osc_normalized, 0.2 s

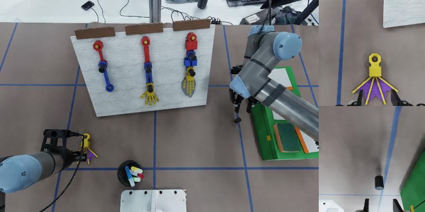R 433 -380 102, -72 2 -69, -2 -100 -1, 46. L 266 297 76, 23 -1 -97, -3 -100 1, 52. Camera 199 -14 797, 34 -2 -94, -1 -100 2

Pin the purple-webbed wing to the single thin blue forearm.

[-0.022, 0.014, -0.106, -0.008, 0.004, 0.158, -0.03, 0.089, 0.000, -0.082, 0.000, 0.000, 0.000, -0.19]
